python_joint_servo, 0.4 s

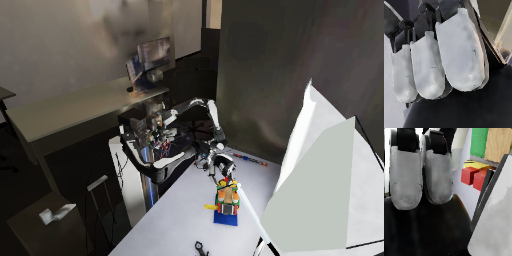R joints -6 -99 57 100 76 135, 480 -32 255, 33 -56 -76, -87 -48 -2, 45, tips 32 110 77, 35 39 82, 22 77 10, 38 76 -3, 52 74 -17. L joints 65 -59 74 141 -91 102, 154 300 25, -2 -12 -99, -98 22 0, 25, tips 33 -93 74, 33 -42 76, 21 -71 12, 35 -70 -1, 51 -70 -13. Camera 782 -809 1092, -45 72 -53, 85 53 0
right.servo_j([-0.099, -1.725, 0.994, 1.737, 1.318, 2.364])
right.gripper.move(0.045)
right.move_thumb(0.032, 0.110, 0.077)
right.move_index(0.035, 0.039, 0.082)
right.move_middle(0.022, 0.077, 0.010)
right.move_ring(0.038, 0.076, -0.003)
right.move_little(0.052, 0.074, -0.017)
left.servo_j([1.137, -1.028, 1.283, 2.461, -1.591, 1.774])
left.gripper.move(0.025)
left.move_thumb(0.033, -0.093, 0.074)
left.move_index(0.033, -0.042, 0.076)
left.move_middle(0.021, -0.071, 0.012)
left.move_ring(0.035, -0.070, -0.001)
left.move_little(0.051, -0.070, -0.013)

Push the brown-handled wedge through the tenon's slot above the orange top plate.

right.gripper.move(0.051)
right.move_thumb(0.032, 0.109, 0.077)
right.move_index(0.035, 0.040, 0.081)
left.servo_j([1.157, -1.065, 1.310, 2.451, -1.569, 1.780])
left.gripper.move(0.022)
left.move_thumb(0.033, -0.094, 0.074)
left.move_ring(0.036, -0.070, -0.001)
